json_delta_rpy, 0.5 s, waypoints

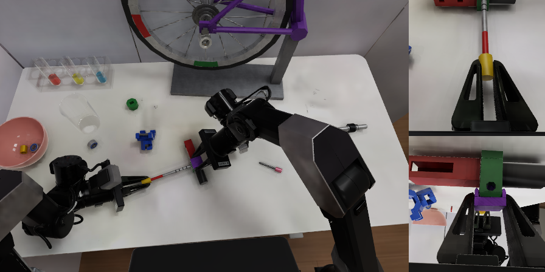R 310 -1 49, -15 61 -78, -96 -29 -3, 27. L 268 144 37, 26 -89 -38, -96 -28 0, 14. Camera 87 -3 696, 42 -3 -91, -7 -100 0

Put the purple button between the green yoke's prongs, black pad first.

{"right": {"position": {"x": 0.1, "y": 0.0, "z": 0.1}, "grip": 0.00}, "left": {"position": {"x": 2.6, "y": -11.3, "z": 0.1}, "rotation": {"roll": 0.0, "pitch": -0.1, "yaw": -0.2}, "grip": 0.00}}
